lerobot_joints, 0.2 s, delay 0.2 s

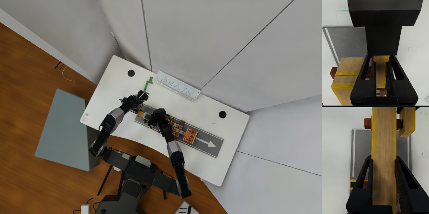R joints 44 140 -118 30 27 -41, 354 108 128, 0 70 -71, 100 1 1, 31. L joints -18 131 -108 60 2 -108, 393 205 97, 1 0 -100, 100 0 1, 16. Camera 330 -4 1430, 10 4 -99, 41 -91 0
{"right_j1.pos": 43.6, "right_j2.pos": 139.9, "right_j3.pos": -118.0, "right_j4.pos": 30.2, "right_j5.pos": 27.3, "right_j6.pos": -40.7, "right_grip.pos": 32, "left_j1.pos": -17.9, "left_j2.pos": 131.4, "left_j3.pos": -107.9, "left_j4.pos": 60.0, "left_j5.pos": 2.0, "left_j6.pos": -108.2, "left_grip.pos": 16}

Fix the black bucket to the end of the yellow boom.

{"right_j1.pos": 43.6, "right_j2.pos": 140.1, "right_j3.pos": -118.6, "right_j4.pos": 30.8, "right_j5.pos": 27.3, "right_j6.pos": -40.6, "right_grip.pos": 0, "left_j1.pos": -18.0, "left_j2.pos": 131.0, "left_j3.pos": -107.0, "left_j4.pos": 59.2, "left_j5.pos": 2.3, "left_j6.pos": -108.2, "left_grip.pos": 0}
